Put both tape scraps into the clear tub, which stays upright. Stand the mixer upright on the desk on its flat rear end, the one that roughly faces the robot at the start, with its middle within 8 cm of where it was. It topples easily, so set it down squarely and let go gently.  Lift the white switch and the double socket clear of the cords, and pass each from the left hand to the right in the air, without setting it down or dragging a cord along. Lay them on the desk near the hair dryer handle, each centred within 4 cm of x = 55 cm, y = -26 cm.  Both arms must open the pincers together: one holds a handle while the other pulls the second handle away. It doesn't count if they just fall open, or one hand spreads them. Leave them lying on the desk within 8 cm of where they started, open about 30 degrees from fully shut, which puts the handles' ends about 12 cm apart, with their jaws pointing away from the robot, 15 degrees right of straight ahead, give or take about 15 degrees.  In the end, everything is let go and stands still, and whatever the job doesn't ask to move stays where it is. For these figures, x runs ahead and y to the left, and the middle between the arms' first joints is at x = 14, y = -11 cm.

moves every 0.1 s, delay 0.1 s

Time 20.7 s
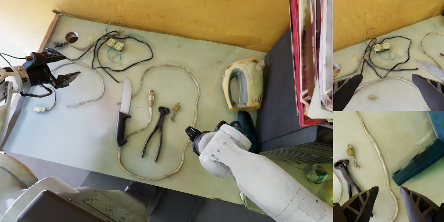C574 R523684275491597522579520442038e582596210 L411680343558561554569498428082e371652230

R478503525504478493500e477462553
R486504521503480491500e471460548
R494505518502481490500e467459541
R502504517502484489500e464461534
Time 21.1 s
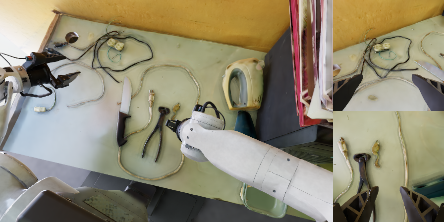C574 R513685285492597525595515471038e572582231 L411680343558561554569498428082e371652230

R509502516502486488500e464464527
R512501514501488489500e466469520
R514499513501492491500e470475514
R513498510501494492500e477481509
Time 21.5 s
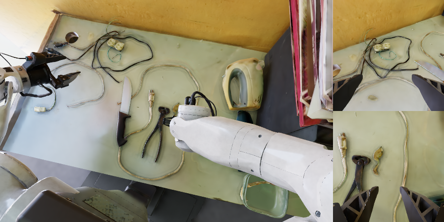C574 R515686291501597526600502490038e559568242 L411680343558561554569498428082e371652230

R509498506501497495500e486489505
R505499503e494495502
R503500502
R502500501
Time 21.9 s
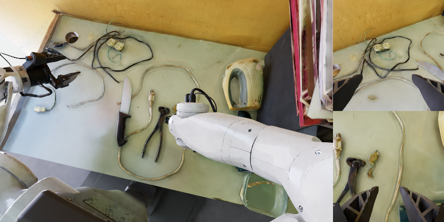C574 R517686293505596527600497494038e553564244 L411680343558561554569498428082e371652230

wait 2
R496507511501503501500e495507510
R483525532504510504500e486525529
R470541543506515507500e479542541
R471537533504512506500e481539533
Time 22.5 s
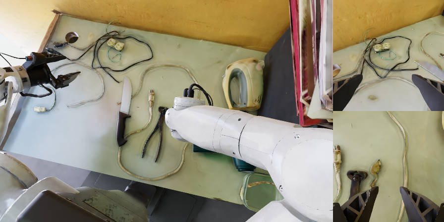C574 R513692302504595531599501484038e550569250 L411680343558561554569498428082e371652230

R485519513501505503500e491520515
R496505503
hold
hold
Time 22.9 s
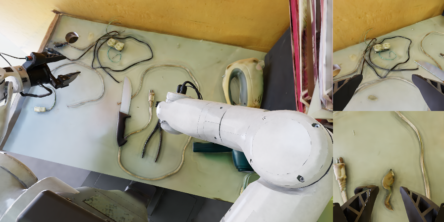C574 R508699307503594533597505477038e546578257 L411680343558561554569498428082e371652230

hold
R500511504e497509505
R500531511500501500500e493526513
R501537510e492531514
R501522503e496518507
R501506501
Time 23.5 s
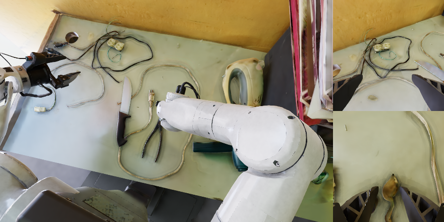C574 R508709311503594533597505476038e544585261 L411680343558561554569498428082e371652230

hold
hold
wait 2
R500500499500500500461
R501500499500500500461
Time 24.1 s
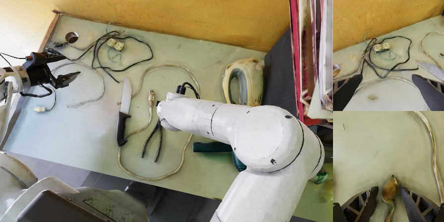C574 R508710311503594533597505476031e544586261 L411680343558561554569498428082e371652230

R501500500500500500476
R500500500500500500476
R500500499500500500477
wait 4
R501485500e505491495
R501456500e515475484
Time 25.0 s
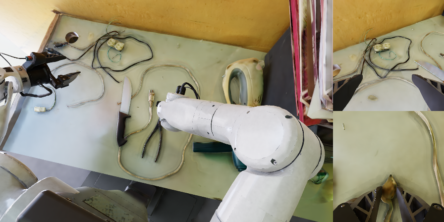C574 R508709311503594533597505476024e544585260 L411680343558561554569498428082e371652230

R499446503e516471481
R497468505e508484489
R498491502
hold
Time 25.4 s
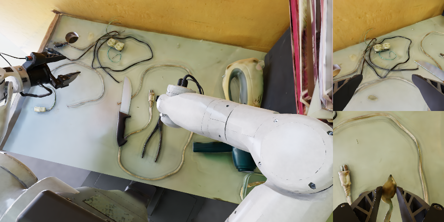C574 R508695311503594533597505476024e549578255 L411680343558561554569498428082e371652230

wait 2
R503500498499500499490e499498500
R513501491499499498490e499492497
R527502481498498496490e500483492
R540502471497498495490e501476488
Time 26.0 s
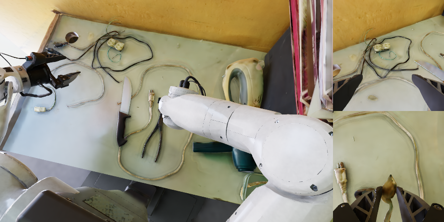C574 R511695308504595532597503477024e549575254 L411680343558561554569498428082e371652230

R551500462496498495490e500470483
R558497451494500495490e500466478
R561492443493503496490e499465474
R556488437493506498490e498464471
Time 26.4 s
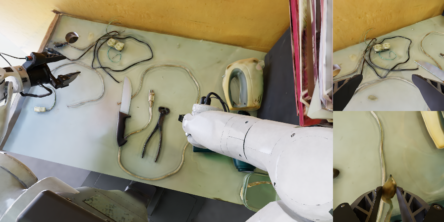C574 R532695291509596525598496478024e549563247 L411680343558561554569498428082e371652230

R549485433494508500490e497466468
R537483433495510502490e496469467
R525483437496512504490e495473467
R513484446498512506490e495477469
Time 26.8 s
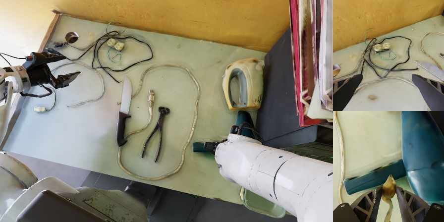C574 R549689264509598515594496467024e548551234 L411680343558561554569498428082e371652230

R505486457499511506490e495482473
R500490469500508505490e496487479
R499494482500505503490e498493487
R500497493e499497495
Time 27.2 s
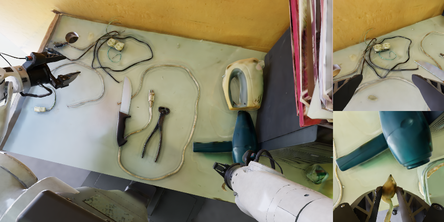C574 R550685248503599513589503455024e546544225 L411680343558561554569498428082e371652230

hold
hold
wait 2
R509499501502502499490e503500496
R531498500505507497490e511501487
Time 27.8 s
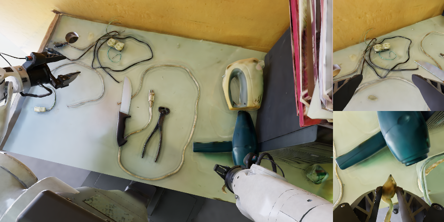C574 R551684246503599513588503454024e547543222 L411680343558561554569498428082e371652230

R557498496508513494490e520504475
R572499485508517493490e525506468
R571501473507517493490e524508466
R559503468505515494490e520509470
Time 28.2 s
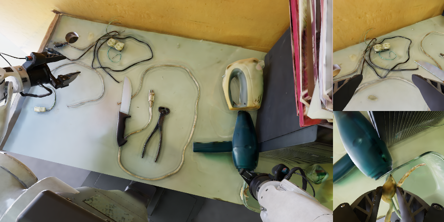C574 R573684242514597521579502439024e554545213 L411680343558561554569498428082e371652230

R536504474502510496490e513507480
R515502489501504498490e505503492
R505500499
R503499501
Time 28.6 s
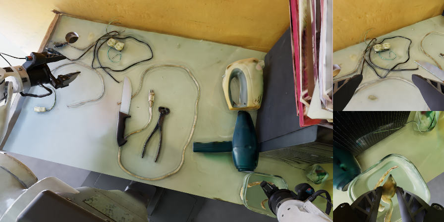C574 R585685234520595522571501430024e558547206 L411680343558561554569498428082e371652230

R502499501
R502500501
hold
hold
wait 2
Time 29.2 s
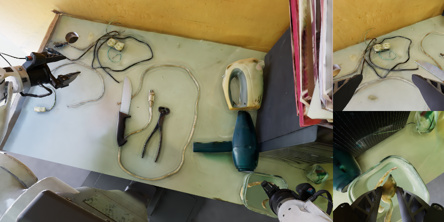C574 R586685234521595523571501430024e560549206 L411680343558561554569498428082e371652230

R500512502500499500490e511510501
R501538505500498500490e533534502
R502557503e545553499
R501549499499502501490e535547497
R500523498e515522498
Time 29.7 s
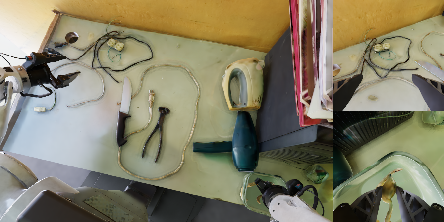C574 R587700236521595523572501431024e570560206 L411680343558561554569498428082e371652230

R500505500
hold
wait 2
R500500500500500500514
R500500500500500500512
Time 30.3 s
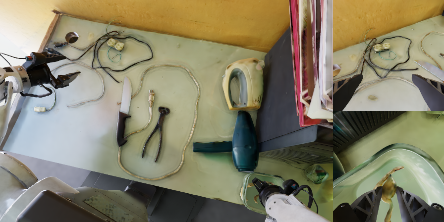C574 R587704235521595522572501430024e573565205 L411680343558561554569498428082e371652230

R500500500500500500509
hold
hold
hold
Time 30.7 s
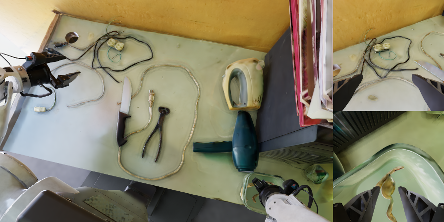C574 R587704235521595522572501430034e572563206 L411680343558561554569498428082e371652230

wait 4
R499489501500499500500e492488503
R497463500500498500500e472462509
R495443496e453444509
R498450494500501499500e456454503
R499476495e478479499
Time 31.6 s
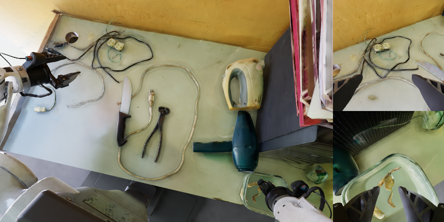C574 R586689235520595523573501431034e562552208 L411680343558561554569498428082e371652230

R499494498
R498500499
hold
hold
L490504493500504501460
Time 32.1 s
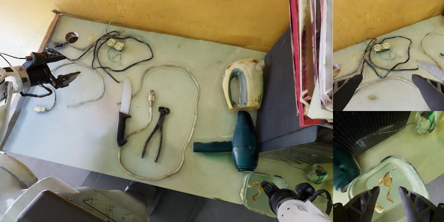C574 R586685234521595522572500431034e558547208 L411680343558561554569498428082e371652230

L480508487499509503460
L471513484498511504467
L470513482499511504486
L474512485499508504495
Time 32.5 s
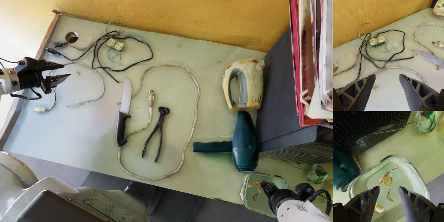C574 R585685234521595522572501431034e558547208 L404683338563563545558501418038e367647230

L474512485498509504500
L472512483498512504500
L473511485499509504500
L474511485499509504500
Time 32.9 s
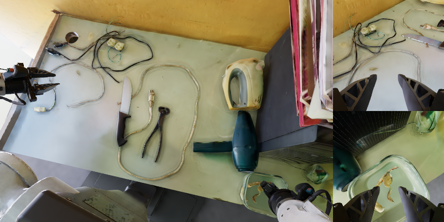C574 R585685234521595522572501431034e558547208 L394687331566567534544502410036e362641230

L472512482498511504500e484475506
L474511486498509503500e484473506
L473513484498509504500
L472513481498511504500
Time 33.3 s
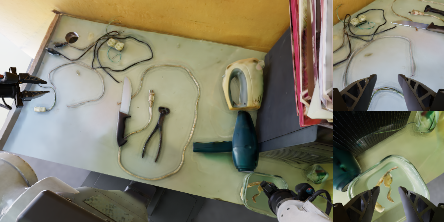C574 R585685234521595522572501431034e558547208 L383691325567571523530503405036e357633233

L475511484498509503500e490478510
L475511485498509503500e489475512
L473513482497510504500
L475512484498509504500
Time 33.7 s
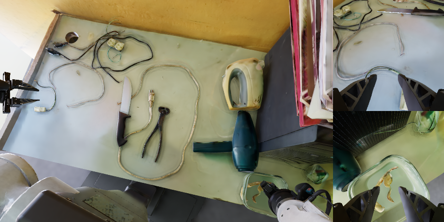C574 R585685234521595522572501431034e558547208 L373696318566574511514503401036e354626237

L486507491499505502500e495484508
L489505493499503501500e494480509
L487506490498505502500
L487507490498504502500
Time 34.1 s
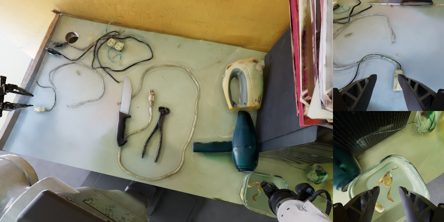C574 R585685234521595522572501431034e558547208 L367698314565576505505502400036e352620241

L490505493499504502500
L492503495500503501500e497484510
L494502497500502501500e496481510
L493504493498502502500
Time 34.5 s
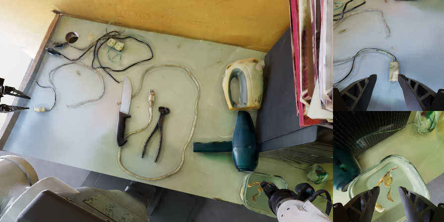C574 R585685234521595522572501431034e558547208 L364700312563577501500502400036e351617244

L495503495
L495503497499502500500
L495503496499502500500
L496501499500502501500
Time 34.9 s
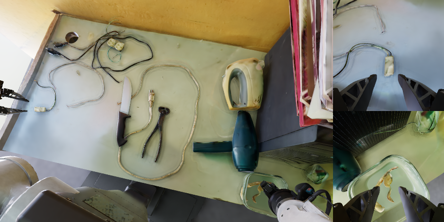C574 R585685234521595522572501431034e558547208 L361701310563578498497500400036e351614246

L498500499e499494503
Le499494502
hold
hold
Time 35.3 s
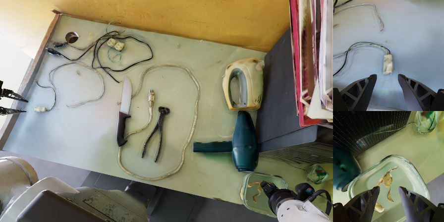C574 R585685234521595522572501431034e558547208 L361701309562578497496500400036e351613247

hold
L507509500e500502501
L521526499e501506503
L526529497e502507504
L515514497e501504502
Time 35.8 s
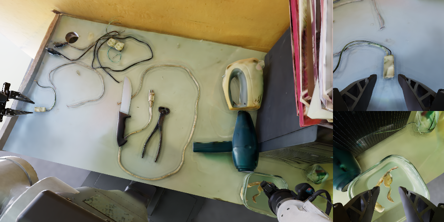C574 R585685234521595522572501431034e558547208 L365708309562579498496500400036e351615247

L504502499
hold
hold
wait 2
L500500500500501500465
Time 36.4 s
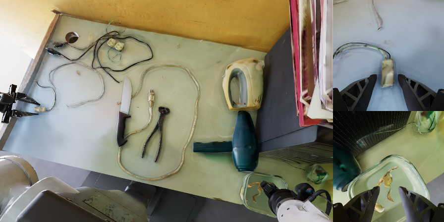C574 R585685234521595522572501431034e558547208 L368710309562578497496500400036e351615248

L500500500500501500465
L500501500500500500480
L500501500500500500482
L500500500500500500482
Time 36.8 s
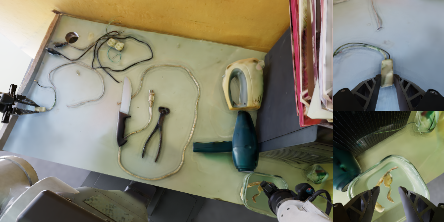C574 R585685234521595522572501431034e558547208 L368710309562578497495500400019e351615247

L500500500500500500482
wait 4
L500485500
L500470500
L514463501501502500490
L527463501501504500490
L536476501501506499490
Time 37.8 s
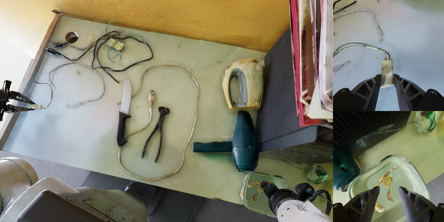C574 R585685234521595522572501431034e558547208 L371698309562579496494500400019e350613242

L537491500500506499490
L537497499500505500490
L524498500500503500490e501507498
L524498499500504500490e501508499
